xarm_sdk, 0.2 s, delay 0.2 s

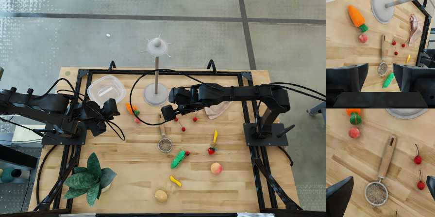R 48 -29 187, 13 39 -91, 44 -85 -30, 80. L 22 230 211, 23 -65 -73, 16 -71 68, 42. Camera -313 52 1052, 40 -3 -91, 0 -100 3
right.set_servo_cartesian([48.3, -29.1, 186.8, -161.9, -16.4, 21.9])
right.set_gripper_position(850)
left.set_servo_cartesian([21.7, 230.2, 211.0, 136.8, -3.4, 15.7])
left.set_gripper_position(444)

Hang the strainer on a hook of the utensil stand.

right.set_servo_cartesian([52.7, 5.8, 124.4, -172.1, -10.2, 15.9])
left.set_servo_cartesian([21.6, 230.1, 210.7, 136.9, -3.4, 15.6])
left.set_gripper_position(446)
